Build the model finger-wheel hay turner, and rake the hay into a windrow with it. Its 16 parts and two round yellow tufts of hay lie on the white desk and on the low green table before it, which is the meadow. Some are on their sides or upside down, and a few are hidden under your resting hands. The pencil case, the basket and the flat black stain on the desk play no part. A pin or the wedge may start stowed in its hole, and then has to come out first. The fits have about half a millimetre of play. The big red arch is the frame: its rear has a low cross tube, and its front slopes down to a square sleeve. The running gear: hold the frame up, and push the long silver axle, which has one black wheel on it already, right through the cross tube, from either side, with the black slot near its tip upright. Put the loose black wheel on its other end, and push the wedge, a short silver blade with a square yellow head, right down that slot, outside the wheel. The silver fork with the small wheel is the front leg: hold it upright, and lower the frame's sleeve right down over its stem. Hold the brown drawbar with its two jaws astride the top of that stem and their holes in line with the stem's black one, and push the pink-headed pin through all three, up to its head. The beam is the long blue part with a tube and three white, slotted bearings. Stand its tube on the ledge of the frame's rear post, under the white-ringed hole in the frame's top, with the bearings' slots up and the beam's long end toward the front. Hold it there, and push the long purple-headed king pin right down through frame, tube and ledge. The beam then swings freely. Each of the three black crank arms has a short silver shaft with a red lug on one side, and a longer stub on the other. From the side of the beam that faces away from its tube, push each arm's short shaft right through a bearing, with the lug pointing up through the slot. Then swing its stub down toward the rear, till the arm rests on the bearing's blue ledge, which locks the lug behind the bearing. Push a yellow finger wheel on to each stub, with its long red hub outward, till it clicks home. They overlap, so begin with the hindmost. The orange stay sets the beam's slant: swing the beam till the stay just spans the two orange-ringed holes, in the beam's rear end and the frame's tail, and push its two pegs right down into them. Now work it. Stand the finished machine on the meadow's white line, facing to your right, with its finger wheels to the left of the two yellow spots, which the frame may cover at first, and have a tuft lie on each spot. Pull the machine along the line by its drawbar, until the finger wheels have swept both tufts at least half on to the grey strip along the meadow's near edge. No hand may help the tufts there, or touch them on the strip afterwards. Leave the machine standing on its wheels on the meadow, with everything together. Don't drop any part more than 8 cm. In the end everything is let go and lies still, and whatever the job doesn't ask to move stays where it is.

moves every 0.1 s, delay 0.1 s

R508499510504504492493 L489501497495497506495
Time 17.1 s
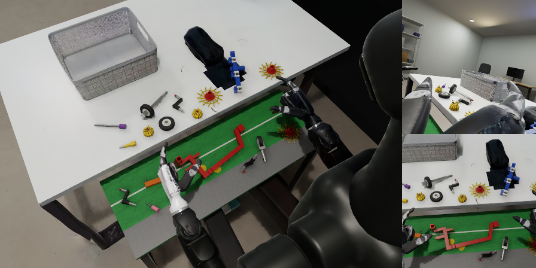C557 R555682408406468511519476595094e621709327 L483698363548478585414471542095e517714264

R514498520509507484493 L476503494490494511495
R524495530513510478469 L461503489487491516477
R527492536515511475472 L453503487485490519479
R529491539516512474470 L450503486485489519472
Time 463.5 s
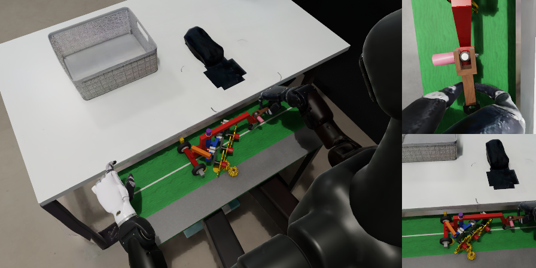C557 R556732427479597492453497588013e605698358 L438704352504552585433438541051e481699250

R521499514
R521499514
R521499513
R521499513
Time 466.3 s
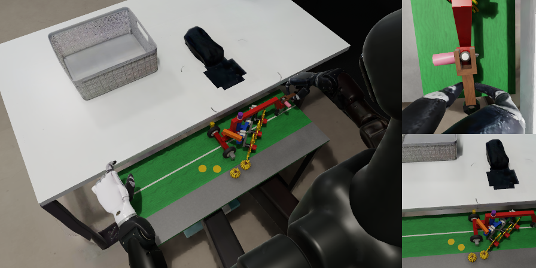C557 R584732444479597492453497588013e628689372 L438704352504552585433438541051e481699250

hold
hold
hold
R500499500500500501519
R500500500500501500519
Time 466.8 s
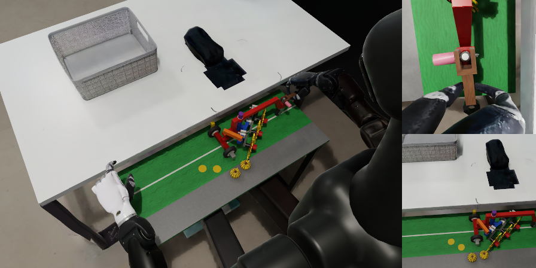C557 R584732445479598492453497588014e628689372 L438704352504552585433438541051e481699250

R500500500500500500511
hold
hold
hold
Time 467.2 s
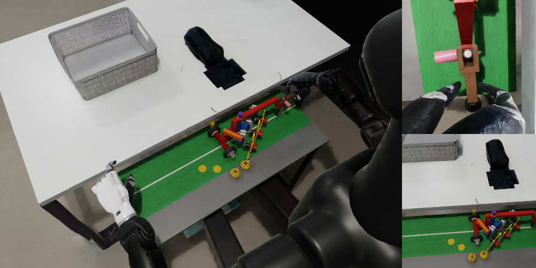C557 R585732445479598492454497589022e629689372 L438704352504552585433438541052e481699250

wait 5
R502492500
R503484501
R506478504
R507477504
R507476505
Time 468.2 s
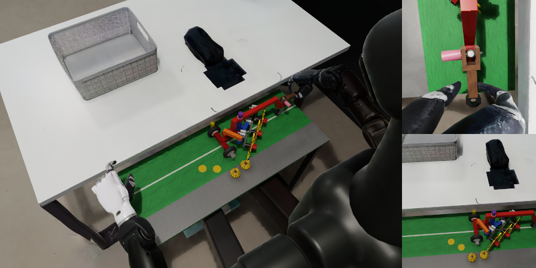C557 R586727444479597491453498588022e630688372 L438704352504552585433438541052e481699250

R506477505
R505485504
R503493503e506495504
R501498501e505496502
